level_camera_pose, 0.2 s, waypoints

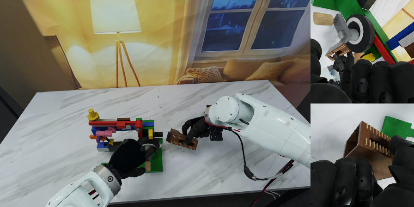R 123 579 379, -71 60 -38, -11 -63 -77, 46, tips 4 -114 209, 19 -165 208, -1 -111 118, 8 -116 107, 22 -114 97. L -49 507 269, 35 89 27, 33 -39 86, 50, tips -26 125 202, -13 176 197, -10 125 107, -2 127 93, 8 125 80. Camera 704, -1 70 72, 100 2 0
R531645345429560462489437423046t500500500i500500500m500500500r500500500l500500500 L488627317535589527533461586050t500500500i500500500m500500500r500500500l500500500

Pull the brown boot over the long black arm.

R529644337428552454497431428000 L491628316545586525528460587052t501501500i500499500
